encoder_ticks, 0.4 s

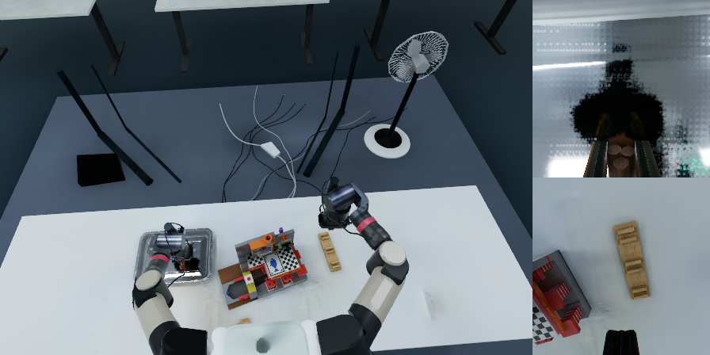R joints -84 -65 53 -70 -84 90 -60, 463 -307 237, -1 0 -100, -8 -100 0, 0. L joints -69 47 -56 -37 77 56 89, 476 357 18, 13 0 -99, -5 -100 0, 21. Camera -96 -14 1426, 57 -3 -82, -8 -100 -2
1090,1309,2649,1254,1097,3076,1364,0,1269,2585,1416,1629,2926,2687,3058,21

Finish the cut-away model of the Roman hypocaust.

1090,1309,2649,1254,1097,3076,1364,0,1270,2614,1415,1573,2921,2706,3025,0
